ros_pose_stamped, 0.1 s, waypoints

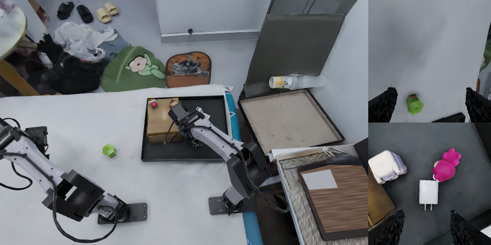R 286 -103 103, 30 -20 -93, -55 -84 0, 54. L 238 476 227, 40 18 -90, 91 4 42, 78. Camera -111 -38 959, 48 -2 -88, -8 -100 -2
right_pose: {position: {x: 0.2859, y: -0.1032, z: 0.1029}, orientation: {x: 0.943, y: -0.279, z: 0.175, w: 0.054}}
right_gripper: {position: 0.0543}
left_pose: {position: {x: 0.2377, y: 0.4758, z: 0.2268}, orientation: {x: 0.662, y: 0.715, z: 0.209, w: 0.089}}
left_gripper: {position: 0.0781}

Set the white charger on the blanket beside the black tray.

right_pose: {position: {x: 0.2912, y: -0.1146, z: 0.0956}, orientation: {x: 0.932, y: -0.297, z: 0.193, w: 0.076}}
right_gripper: {position: 0.0533}
left_pose: {position: {x: 0.2374, y: 0.4749, z: 0.2271}, orientation: {x: 0.662, y: 0.715, z: 0.209, w: 0.089}}
left_gripper: {position: 0.0779}
